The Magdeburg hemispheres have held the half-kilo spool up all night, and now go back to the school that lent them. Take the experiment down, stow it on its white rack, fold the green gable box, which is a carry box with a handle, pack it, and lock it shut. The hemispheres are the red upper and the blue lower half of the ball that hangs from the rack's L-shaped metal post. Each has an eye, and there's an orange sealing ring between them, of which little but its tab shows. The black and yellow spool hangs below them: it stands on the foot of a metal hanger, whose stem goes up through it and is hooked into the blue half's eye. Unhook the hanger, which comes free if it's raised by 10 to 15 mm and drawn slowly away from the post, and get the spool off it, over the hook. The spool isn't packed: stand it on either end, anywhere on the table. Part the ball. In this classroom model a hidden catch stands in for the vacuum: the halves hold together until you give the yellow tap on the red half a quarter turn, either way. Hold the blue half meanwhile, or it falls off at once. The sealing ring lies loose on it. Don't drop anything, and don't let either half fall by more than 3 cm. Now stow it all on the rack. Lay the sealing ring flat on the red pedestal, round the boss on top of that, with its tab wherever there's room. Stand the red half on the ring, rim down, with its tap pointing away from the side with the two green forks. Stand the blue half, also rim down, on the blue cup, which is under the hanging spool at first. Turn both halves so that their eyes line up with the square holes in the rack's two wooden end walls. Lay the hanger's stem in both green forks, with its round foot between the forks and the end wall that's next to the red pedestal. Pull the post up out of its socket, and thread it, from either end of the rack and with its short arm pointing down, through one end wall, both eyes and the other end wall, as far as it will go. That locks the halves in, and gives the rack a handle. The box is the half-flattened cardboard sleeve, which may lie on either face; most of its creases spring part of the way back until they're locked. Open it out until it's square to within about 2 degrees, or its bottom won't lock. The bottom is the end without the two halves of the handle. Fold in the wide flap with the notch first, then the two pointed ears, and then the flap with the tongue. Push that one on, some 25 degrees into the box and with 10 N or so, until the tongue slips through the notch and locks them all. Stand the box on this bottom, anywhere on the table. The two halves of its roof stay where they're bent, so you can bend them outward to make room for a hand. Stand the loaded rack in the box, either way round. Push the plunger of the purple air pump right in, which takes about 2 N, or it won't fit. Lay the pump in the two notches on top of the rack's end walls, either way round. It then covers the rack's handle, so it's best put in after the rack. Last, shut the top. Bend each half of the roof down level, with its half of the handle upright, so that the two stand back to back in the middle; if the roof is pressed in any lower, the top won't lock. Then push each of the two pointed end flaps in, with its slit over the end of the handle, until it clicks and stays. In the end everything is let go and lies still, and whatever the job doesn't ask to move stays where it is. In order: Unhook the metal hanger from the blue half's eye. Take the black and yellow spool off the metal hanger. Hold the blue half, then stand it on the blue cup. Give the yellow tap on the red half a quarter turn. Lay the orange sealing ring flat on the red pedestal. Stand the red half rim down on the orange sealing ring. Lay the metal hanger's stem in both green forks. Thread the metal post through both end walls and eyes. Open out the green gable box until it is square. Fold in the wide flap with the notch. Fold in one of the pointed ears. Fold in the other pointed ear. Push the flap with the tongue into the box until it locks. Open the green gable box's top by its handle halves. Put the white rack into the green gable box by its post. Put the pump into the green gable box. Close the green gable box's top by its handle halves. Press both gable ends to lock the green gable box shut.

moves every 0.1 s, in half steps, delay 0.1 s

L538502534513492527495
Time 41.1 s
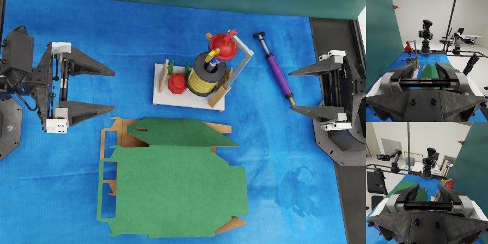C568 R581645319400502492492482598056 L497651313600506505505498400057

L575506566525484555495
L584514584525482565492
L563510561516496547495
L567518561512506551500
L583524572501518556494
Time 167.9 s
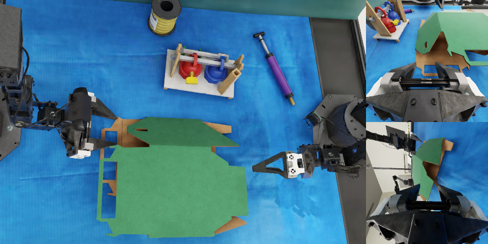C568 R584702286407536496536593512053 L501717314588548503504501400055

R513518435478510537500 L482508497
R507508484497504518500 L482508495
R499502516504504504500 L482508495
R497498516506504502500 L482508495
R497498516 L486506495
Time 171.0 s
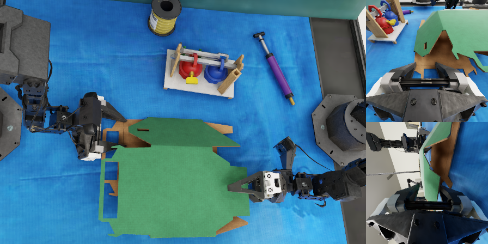C568 R568705280402521498521598502055 L507721313589546503502502400055

R498498494 L494522502500500510500
R496498494 L494522502500500510500
R498498494 L494522502500498510500
R496498492 L494522502500498510500
R496498492498498500460 L494522502500498510500
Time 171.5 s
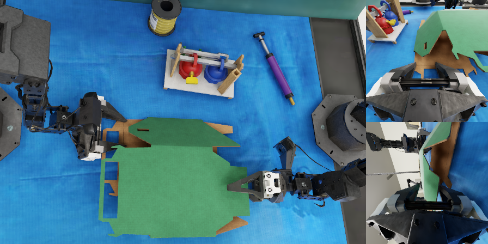C568 R568705280402521498521598502055 L507721313589546503502501400055

R496496492498498500460 L494522502500498510500
R498498494498498500460 L494522502500498510500
R496496494498498500477 L494520502500498508500
R496498500500500500492 L494520502500500508500
R496500504 L494520502500500508500
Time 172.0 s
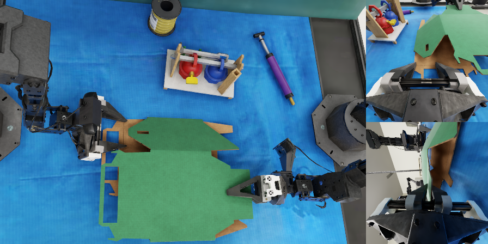C568 R568705278402521496521598502002 L507721313589546503503501400055

R496498506 L494520502500500508500
R496498506 L496520502500500508500
R496498506 L496522502500500510500
R496498504 L494520502500500510500
R496498504 L494522502500500510500
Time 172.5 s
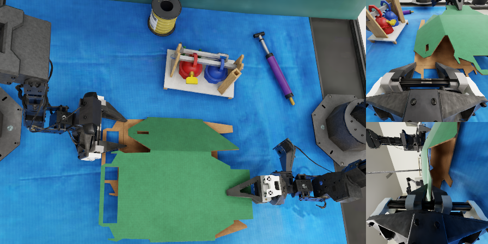C568 R568705278402521496521598502002 L507721313589546503502501400055

R498500506 L494520500500500508500
R498500506 L494520502500498508500
R498500506 L494520502500498508500
R498500506 L494520502500500508500
R500502504 L494522502500500510500
R500500504 L494520502500498508500
R500502504 L494520502500498508500
R500500504 L494520502500500510500
R500502504 L496520502500500508500
R500502504 L494520502500498510500
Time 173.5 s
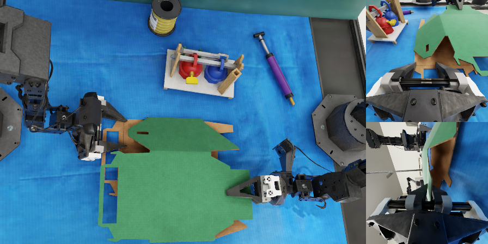C568 R568704278402521496521598502002 L507721313589546503502501400055

R501492518 L494520502500500508500
R502482532502504498498 L496520502500500508500
R504474540 L494522502500500510500
R506476544 L494522500500500510500
R506480544 L494520502500498508500
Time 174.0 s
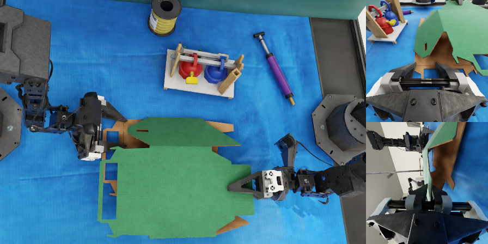C568 R567699281402520496520598502002 L507721313589546503502501400055

R504484546 L494520502500498510500
R504486546 L494520502500500510500
R504488546 L494520502500498508500
R506492546 L494520502500498508500
R506496546 L494520500500500508500
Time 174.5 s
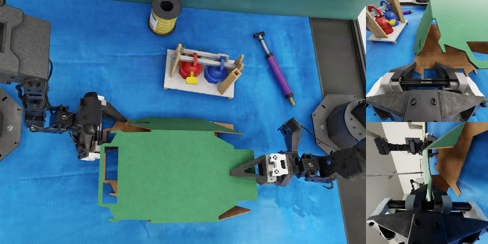C568 R567693289402520497520598502002 L507721313589546503502501400055

R506498548 L494520502500498508500
R506502546 L494520502500498508500
R506506544 L494520502500498510500
R508510540 L494520502500498510500
R509512528 L494520502500500510500
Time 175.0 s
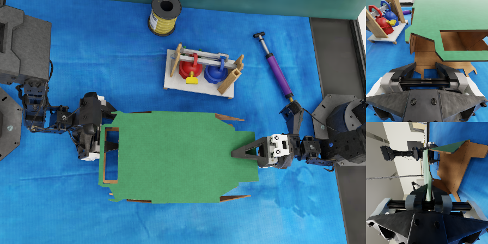C568 R567690299402519498519598502002 L507721313589546503503501400055

R507514520 L494520502500500508500
R507516514498496494498 L494520502500500508500
R507514512498496496498 L494520502500498508500
R507516510498496494498 L494520502500500508500
R508516504500496494498 L494522502500500510500
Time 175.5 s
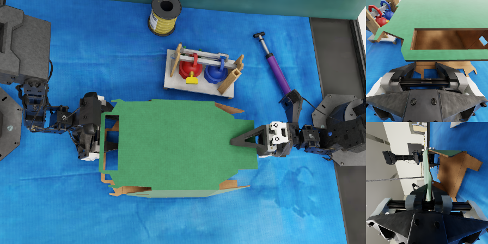C568 R566690305402519499519598502002 L507721313589546503502501400055

R506512494 L494520502500500510500
R505510484498496496498 L494520502500498508500
R505510484 L494520502500498508500
R505510484 L494520500500500508500
R505512484498494496498 L494520502500500510500
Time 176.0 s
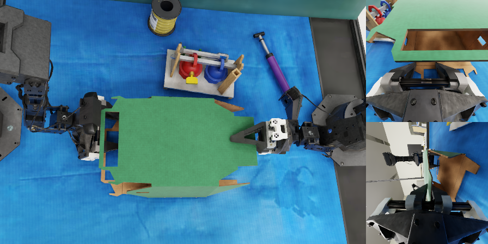C568 R566690306402519499519598502002 L507721313589546503502501400055

R505512482498494496498 L494520502500498508500
R505512484 L494522502500498510500
R505512484 L494520502500500510500
R505512484 L494520502500498510500
R505510484 L494520502500498508500
R505510484 L496520502500500508500
R505510484 L494520502500498508500
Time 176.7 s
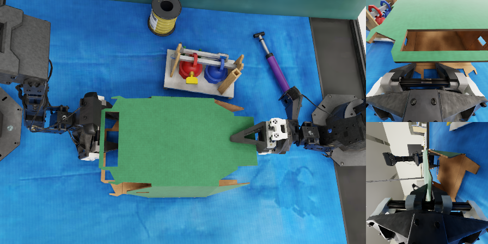C568 R566690306402519499519598501002 L507721313589546503503501400055

R505512484 L494520502500498508500
R505512484 L494520502500500508500
R505510484 L496520502500500508500
R505510484 L494520502500498510500
R505510484 L494520502500498510500
R501504480498494500498 L494520502500500510500
R497500474 L494520502500500508500
R499496474 L494520502500498508500
R499496474 L494520500500500508500
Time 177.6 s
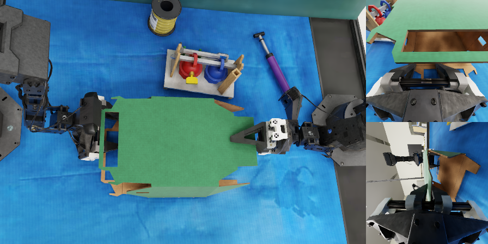C568 R566690306402519499519598501002 L507721313589546503502501400055

R501502480 L494520502500500508500
R505506486500496498498 L494520502500498508500
R505504486 L494520502500498508500
R505504486 L494520502500500510500
R505506486 L494520502500500510500
R505506484 L494520502500498508500
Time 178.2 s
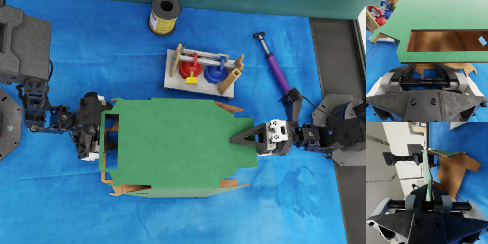C568 R566690305402520499520598501002 L507721313589546503502501400055

R505506484 L494522502500498508500
R505504486 L494520502500500508500
R503504488 L494522502500500510500
R502504490 L494520502500498510500
R502502492 L492522502500500510500
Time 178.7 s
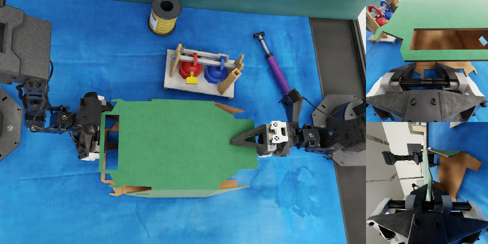C568 R566690304402520498520598501002 L507721313589546503502501400055

R502502494 L494520502500500508500
L494520502500498508500
L494520500500498508500
L494520500500500510500
L494520502500498510500
